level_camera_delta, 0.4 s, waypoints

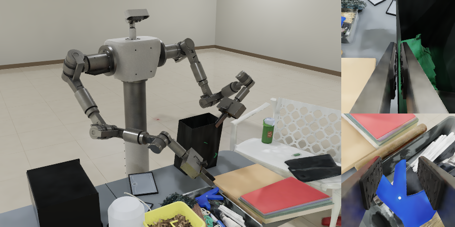R 198 871 1430, 72 67 -17, -20 -3 -98, 39. L 268 735 1829, -65 67 -36, -50 -1 87, 3. Camera 1020, 0 34 94, 100 0 0

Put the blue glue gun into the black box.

R534564483501506499498 L500500500500500500497
